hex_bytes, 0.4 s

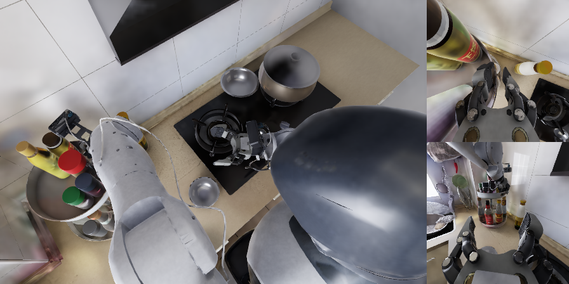R -3 647 300, -98 -19 -8, -8 0 100, 101. L -365 675 323, -60 72 34, 49 0 87, 17. Camera 980, 0 90 43, 100 0 0

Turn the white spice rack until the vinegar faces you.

8008008008008008002BF7EB8007E87BF7FB83DFFF
